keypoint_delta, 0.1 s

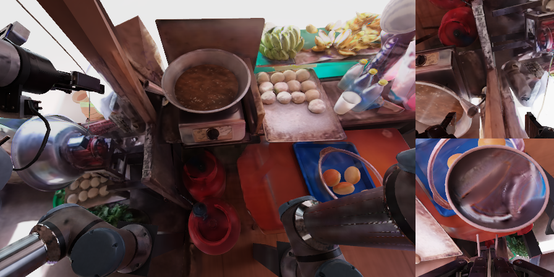R 548 522 160, -63 76 17, -28 -2 -96, 5. L -332 332 328, 8 87 49, -99 3 12, 88. Camera 759, -5 88 47, 100 5 0

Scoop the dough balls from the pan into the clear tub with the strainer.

R478473507546533480549533491
